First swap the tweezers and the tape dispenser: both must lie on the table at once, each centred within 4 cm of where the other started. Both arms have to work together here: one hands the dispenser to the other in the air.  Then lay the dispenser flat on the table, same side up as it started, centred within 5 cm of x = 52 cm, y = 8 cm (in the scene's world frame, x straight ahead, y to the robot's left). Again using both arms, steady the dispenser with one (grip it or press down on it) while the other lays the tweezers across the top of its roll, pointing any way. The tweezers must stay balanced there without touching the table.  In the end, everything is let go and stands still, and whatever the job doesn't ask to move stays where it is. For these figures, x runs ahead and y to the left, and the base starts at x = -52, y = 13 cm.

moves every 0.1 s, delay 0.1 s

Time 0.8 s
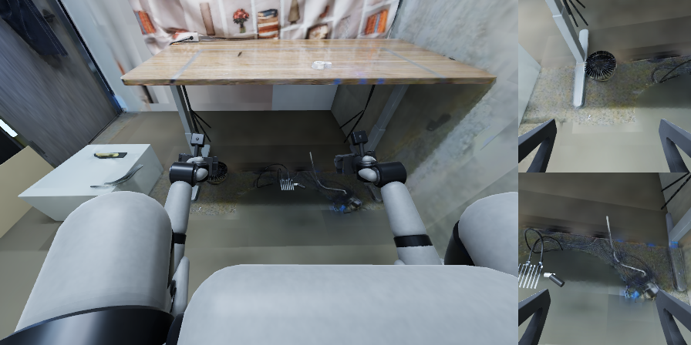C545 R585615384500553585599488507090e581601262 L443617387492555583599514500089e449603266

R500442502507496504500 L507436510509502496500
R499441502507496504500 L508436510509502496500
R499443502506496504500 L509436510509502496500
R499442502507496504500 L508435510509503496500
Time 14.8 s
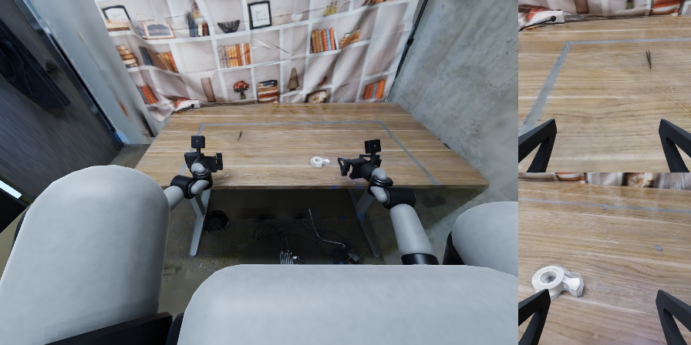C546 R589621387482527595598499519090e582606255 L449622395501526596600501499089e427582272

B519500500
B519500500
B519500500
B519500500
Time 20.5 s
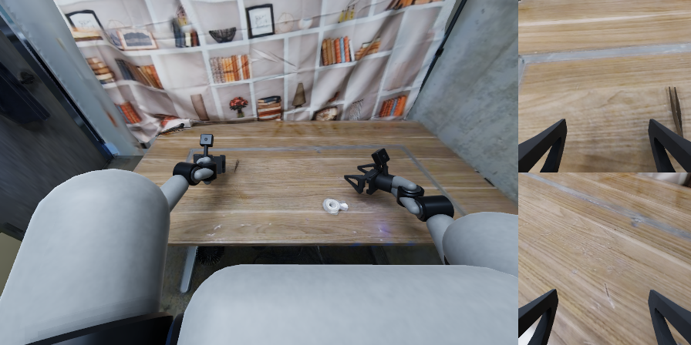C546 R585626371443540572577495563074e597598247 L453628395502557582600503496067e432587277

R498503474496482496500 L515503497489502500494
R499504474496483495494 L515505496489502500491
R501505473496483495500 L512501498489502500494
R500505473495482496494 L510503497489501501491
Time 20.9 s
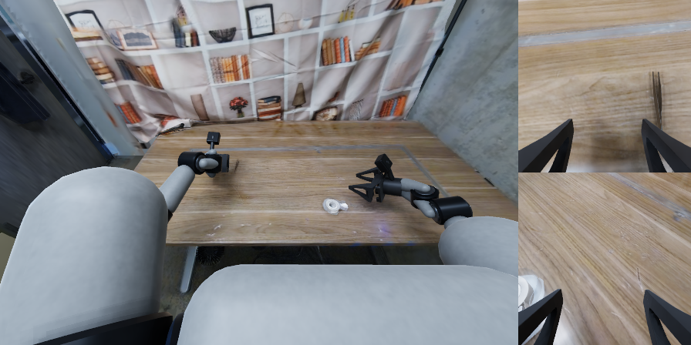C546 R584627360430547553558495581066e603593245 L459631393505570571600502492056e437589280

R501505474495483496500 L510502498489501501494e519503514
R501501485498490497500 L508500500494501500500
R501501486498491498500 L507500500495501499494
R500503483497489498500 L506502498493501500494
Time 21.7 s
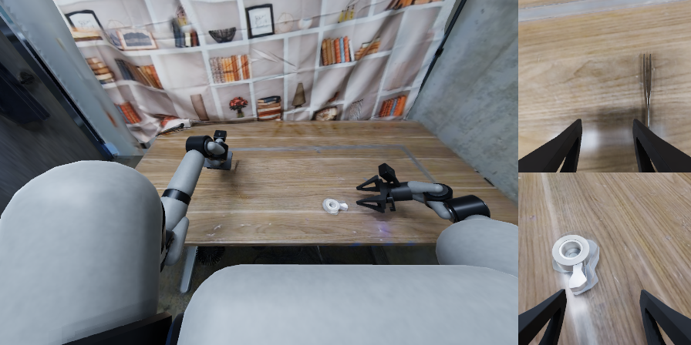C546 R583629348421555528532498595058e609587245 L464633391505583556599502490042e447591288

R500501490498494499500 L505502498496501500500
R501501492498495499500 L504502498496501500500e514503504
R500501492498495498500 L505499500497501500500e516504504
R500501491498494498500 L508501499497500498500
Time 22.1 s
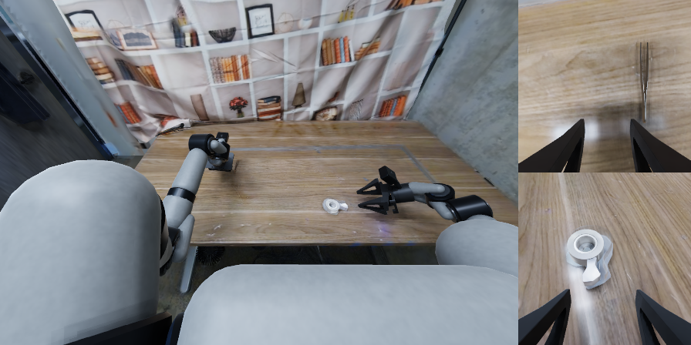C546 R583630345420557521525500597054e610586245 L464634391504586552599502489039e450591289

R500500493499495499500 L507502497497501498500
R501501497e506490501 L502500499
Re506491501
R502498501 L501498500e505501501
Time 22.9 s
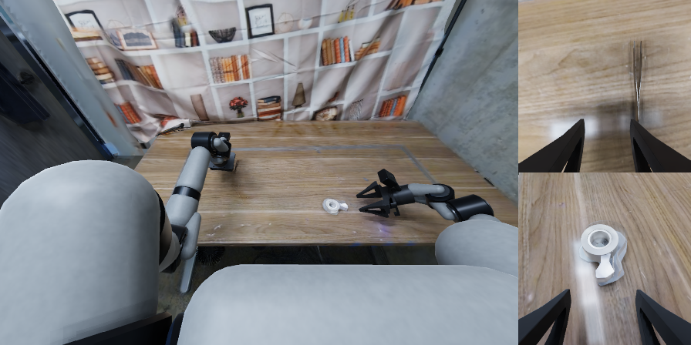C546 R583631343420558516521502598054e612583245 L465634390505587549599501489039e453592290

hold
hold
hold
hold
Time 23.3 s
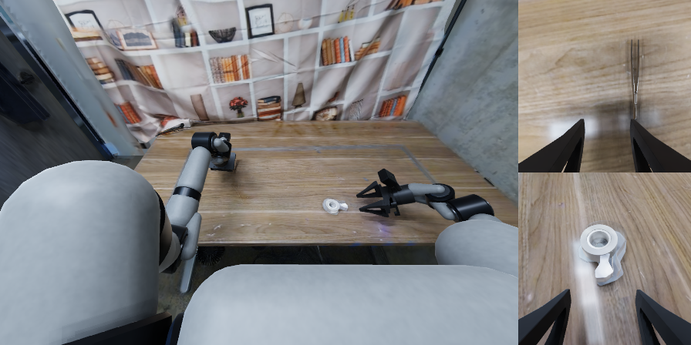C546 R583631343420558516521501598054e612583245 L466635390506587549599500488039e453592290

hold
R498500501 L502500502
R495502502500499500500 L504500504
R493504501500497499500 L506500505
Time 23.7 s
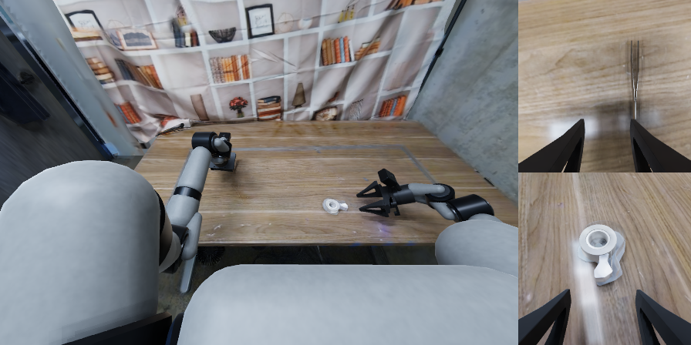C546 R582631343420557516521501598054e612583246 L467635390506587549599500488039e454592290

R493503502500497499500 L505500506
R495503502 L506499507e512499505
R494504502500498500500e502495506 L507498507e513500505
R493505501e503494507 L508499506
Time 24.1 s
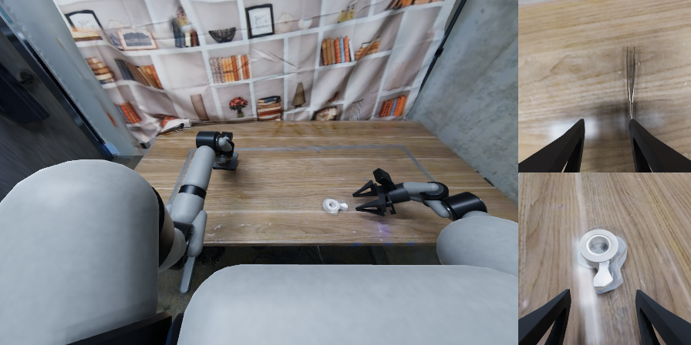C546 R579632344420558514517500599054e612583248 L468635393505586550599501488039e457592291

R496504501500498500500 L506502503
R497502502 L504501504
R496502501500498500500 L506498507
R494504500 L506498508
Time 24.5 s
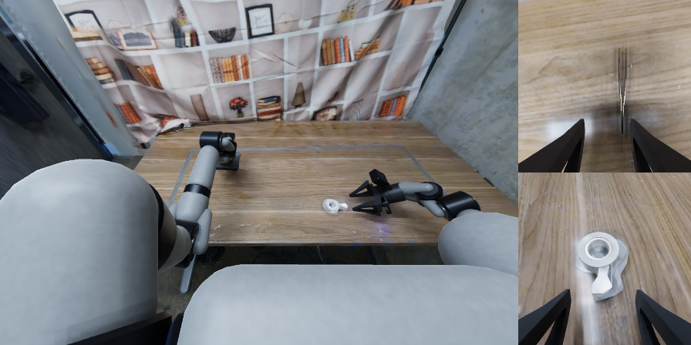C546 R578633344419558512515500599054e612582250 L470637393506587548599499489039e459592292

R495505500499498500500 L507499507
R495504500 L506499507e512498505
R495504500 L507499507e512498505
R494504500499498500500e501497506 L509499506
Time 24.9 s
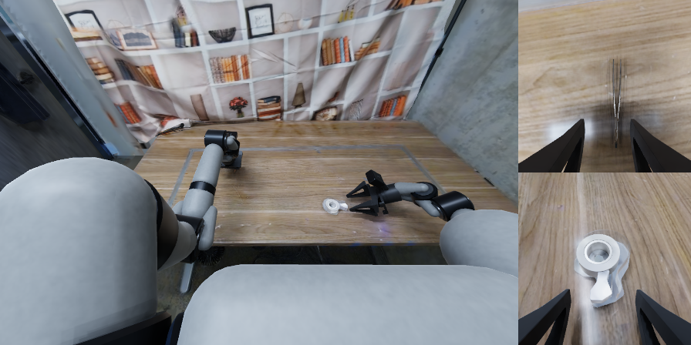C546 R576634345419558511514500599054e612582251 L473636396506587550599500488039e462591294

R495504500e501496506 L504501504
R498502501 L503499506
R500502501 L504500507
R498503501 L504502506
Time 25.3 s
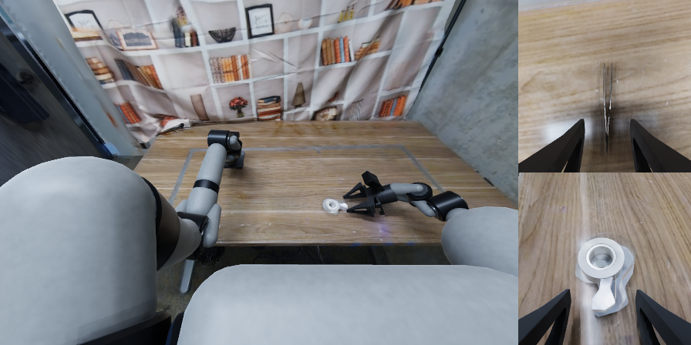C546 R574635345419557509512501599054e612582252 L474638397506587549599499488039e464590295

R498504501 L503501504
R496505500 L502501504
R495506500 L502502504
R496505500 L501501502e506500501
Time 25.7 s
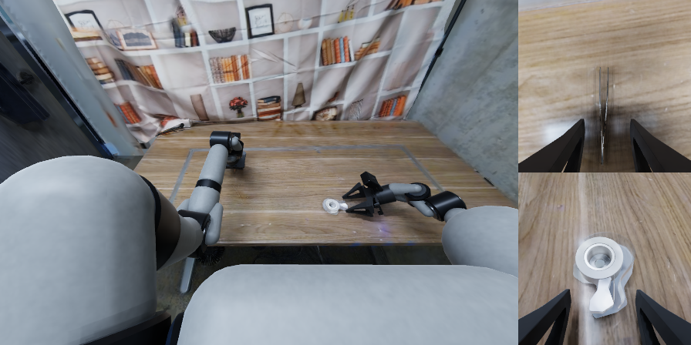C546 R573637345419558509512501599054e612582252 L475640397506587549599499489039e465590296

R499505500 L502501502e506500500
R500506501 L503505501
R499508500 L500507500
R498507500 L500507500
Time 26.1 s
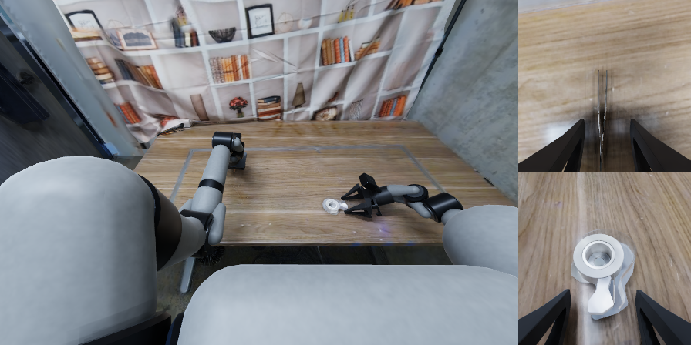C546 R573639345419558509512501599054e611583253 L475641398506587549599500488039e466590296

R499507500 L500507500
R499507500 L500508499
R500500500 L500500500
R500500500 L500500500500500500500
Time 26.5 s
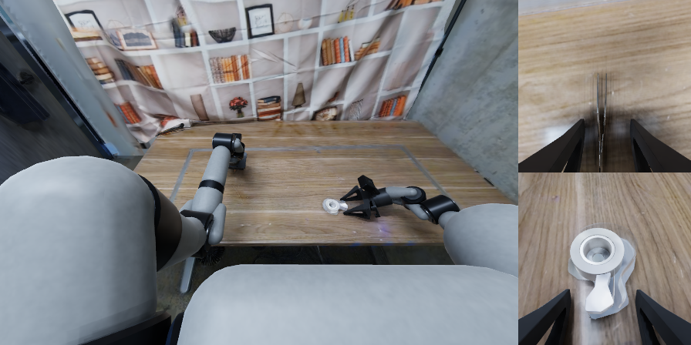C546 R573641345419558510512501599054e610584253 L475641399506586550599500488039e466590296

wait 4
R498499498 L500500500
R496496497 L500499500
R496496498500500500460 L500499500500500500461
R499498498500500500460 L500499500500500500461
R501499499500501500461 L500499500500500500477
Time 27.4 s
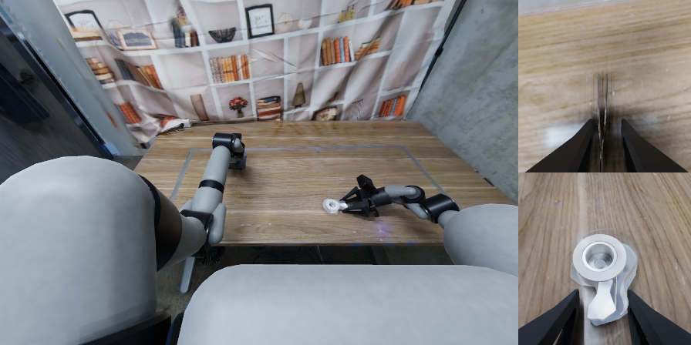C546 R572640345419558509511501599019e610584253 L475641399506586550599500488004e466590296

R500499500501500500481
R500499500501500500482
R500499500500500500482
hold
R502487501 L503487498
R505475502 L505475497
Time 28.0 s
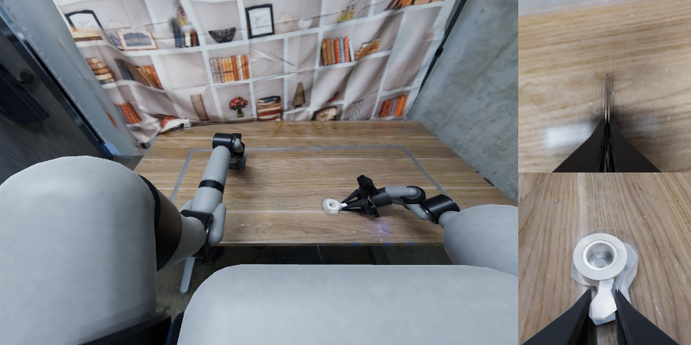C546 R572639344419557509512501599019e611583253 L476641398506587550599500488003e467590296

R513472506 L511470495
R519475507 L516473493
R512487503 L513485495
R506496501 L505497497
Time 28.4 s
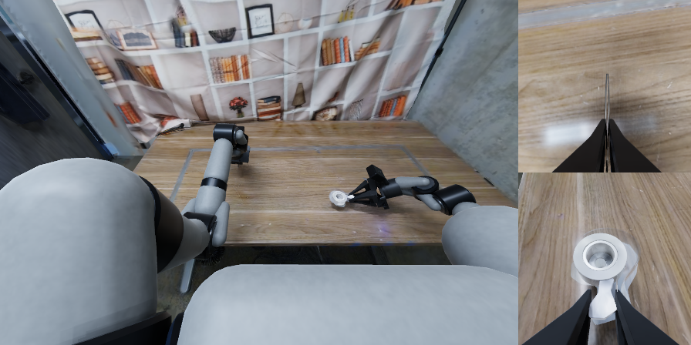C546 R578629347419558511512499599019e613580253 L481630396507586551599499488003e468591295

hold
L498500499
L498499499
L498499499
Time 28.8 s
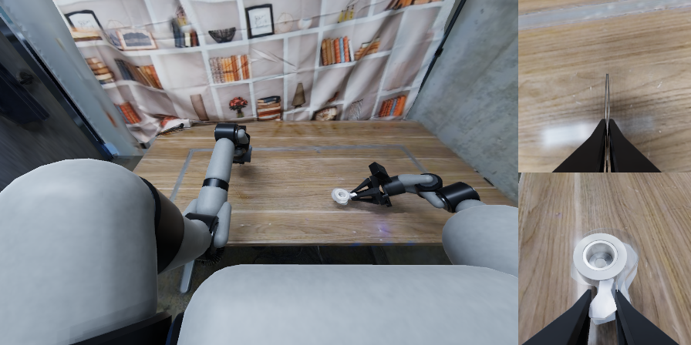C546 R578629347419558510512499599019e614579253 L481631396507586551599499488003e469591295

hold
hold
hold
R512496505 L513499493500506501497
R524493510500498500490 L527500485500512500497
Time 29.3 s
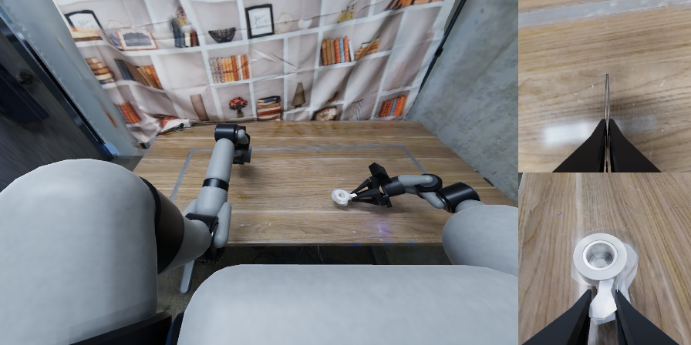C546 R579630347419558508512502599019e614578255 L482631395506586550599501486003e468592294

R525490513 L527500484500512499497
R523488515503498499490e502487520 L523501484499512500497
R525491514502497500490e501485524 L527501483499514500497
R525491512 L527499485500513499497
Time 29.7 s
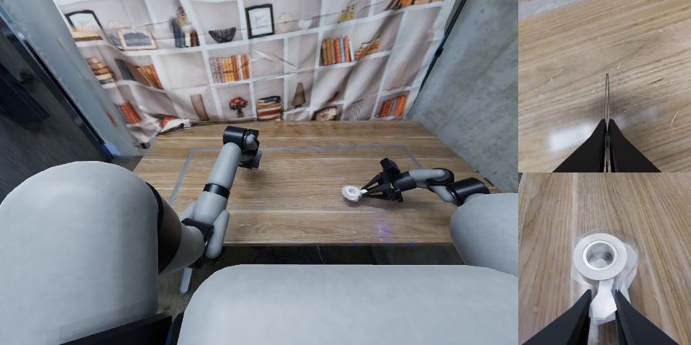C546 R590629350419558505508503600019e614576260 L495631388516587547594501467003e465593292

R513488511 L524498485500512499497
R500492506 L528498483500514499497
R498497502e504487505 L527499485500513499497
R498498501e505485505 L525497487500513500497
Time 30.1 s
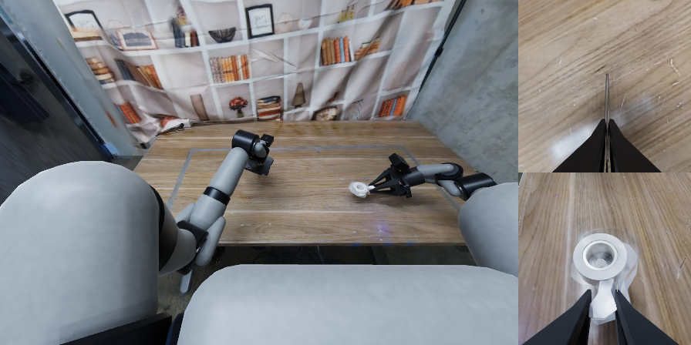C546 R593626352418557505507502600019e614573264 L506633381524587543587500451003e461593291

R502497503 L528495486501514500497e486487506
R504495504 L527494487501513499497
L521495490502511501497
Re503487505 L524496488501513500497
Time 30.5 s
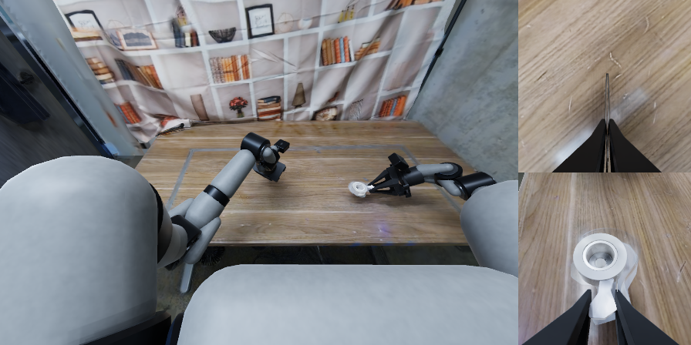C546 R594625353419558506508500600019e615571265 L516632375531587538577500436003e458590292

Re503486505 L528496486500513499497
R502498501 L525495488501512500497
R502496503 L528495487501514500497
L527496487500513499497e497482511
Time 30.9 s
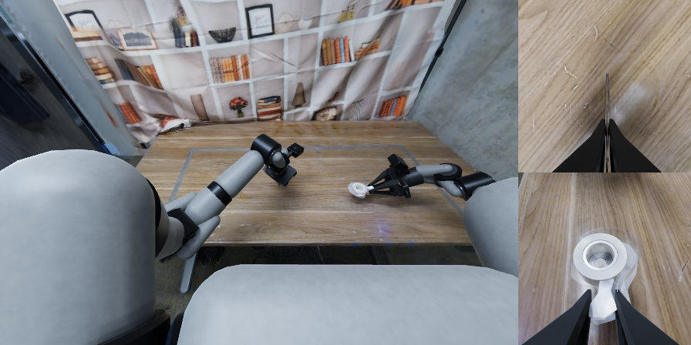C546 R594626353419558506508500600019e615568266 L529631367539587531563500422003e457586295

L524496489501512500497e498481512
Re502490504 L525497488501513501497
Re502489504 L524496489501512500497
R501498500 L527495488501512499497
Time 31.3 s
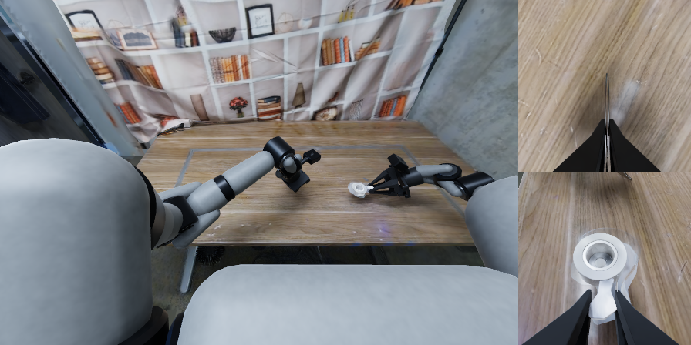C546 R593627352418557505508501600019e616567267 L538632361543587523549500413003e457580299

R501497502 L532494486501514499497
L530495486500513499497
L529494488501513499497
L531496486501515500497
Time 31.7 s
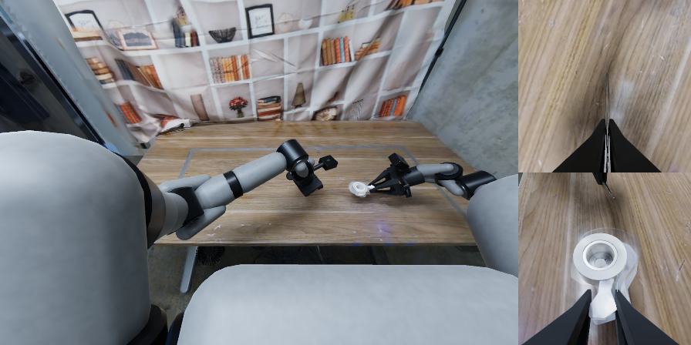C546 R594625353419558507508500600019e616565267 L550632355546587516532500405003e461576302

R499501498 L528496486500513499497
Re501492504 L526497490500510499497
Re501491504 L523503490501508500497
R502498501 L521505489500507500497
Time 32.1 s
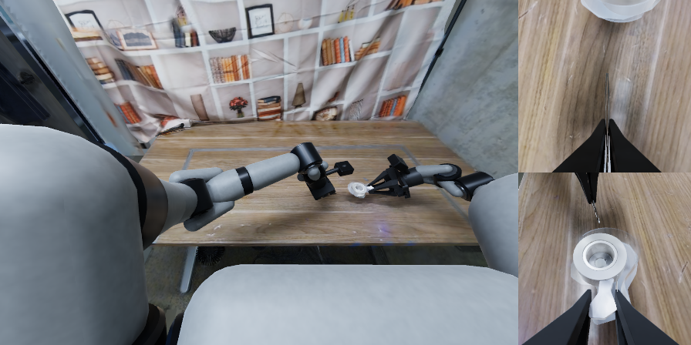C546 R593627352418557505508501600019e616564268 L559634349548588509518500402003e466573304

R502497502 L517505492500504499497
L511507496
L509508495
L508508496
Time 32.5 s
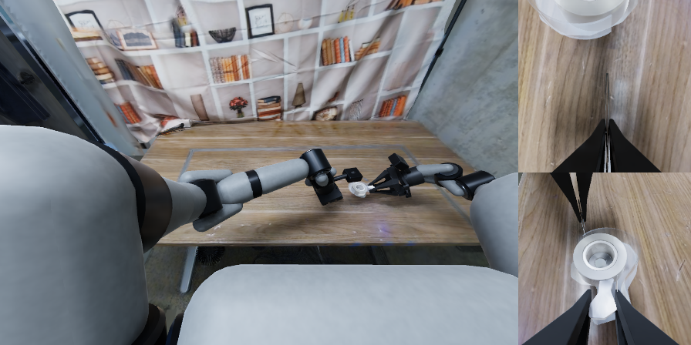C546 R594625353419558506508500600019e616564268 L564637347548587507515500401003e470574304

L507505498
L507504498
Re500493504 L506502499
Re500493504 L504503500
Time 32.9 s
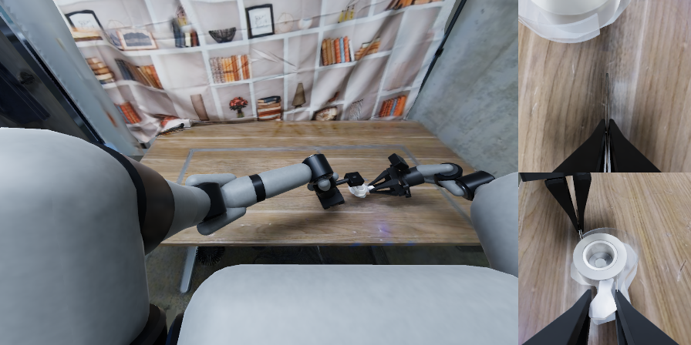C546 R593626353418557506508501600019e616563268 L566639346548587507515499401003e471576303

R501497502 L502505501
R500497502 L501505501
L502501500
R499501498 L503498501
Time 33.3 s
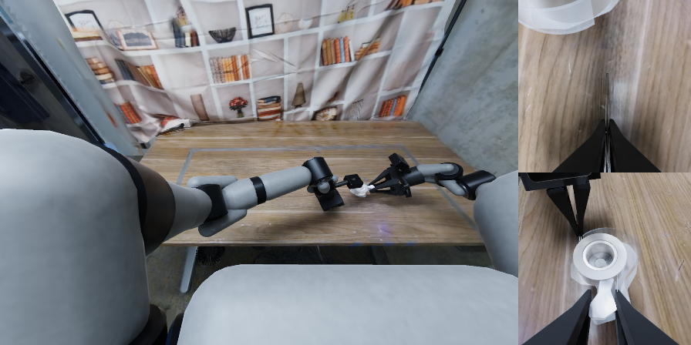C546 R594625353419558507508500600019e616562269 L565641346548587507515499401003e472576303

L503497501
L502498501
L502498501
L502498500
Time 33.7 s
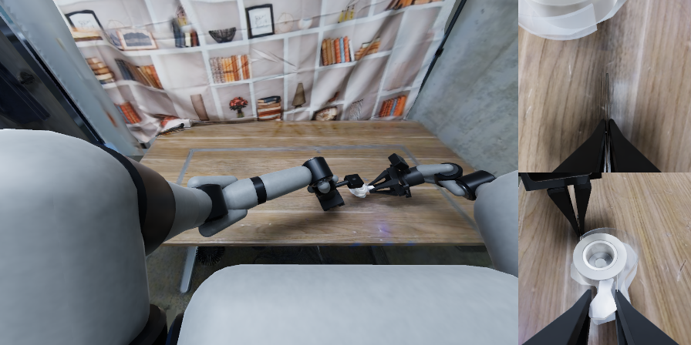C546 R594625353419558506508500600019e616562269 L566641346548587507515500401003e472576303

hold
hold
hold
L500500500500500500521
L500499500500500500521
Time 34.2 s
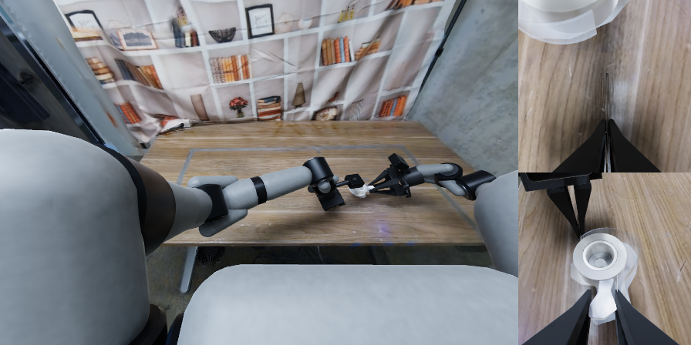C546 R594626353419558506508500600019e616562269 L566641346549587507514500401008e472576303

L500499500500500500516
hold
hold
hold
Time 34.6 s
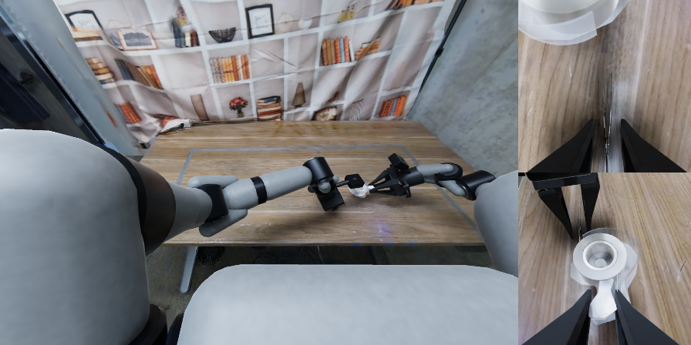C546 R594625353419558506508500600019e616562269 L566641346549587507514500401023e472576303

hold
L498489501
L496478502500501499500
L498475507501502491519
L497481512501503485519
R489500501 L494489510500504484528
